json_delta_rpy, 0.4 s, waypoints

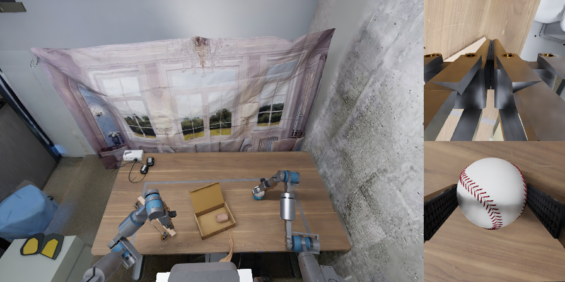R 641 -363 62, 30 9 -95, 27 -96 0, 72. L 391 170 169, 2 -10 -99, -96 -26 0, 0. Camera -67 -7 1304, 69 -4 -72, -5 -100 1

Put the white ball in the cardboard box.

{"right": {"position": {"x": -9.7, "y": 16.3, "z": 46.4}, "rotation": {"roll": 0.1, "pitch": 0.5, "yaw": -1.8}, "grip": 0.33}, "left": {"position": {"x": 0.0, "y": 0.1, "z": 0.0}, "rotation": {"roll": 0.1, "pitch": -0.1, "yaw": -0.1}}}
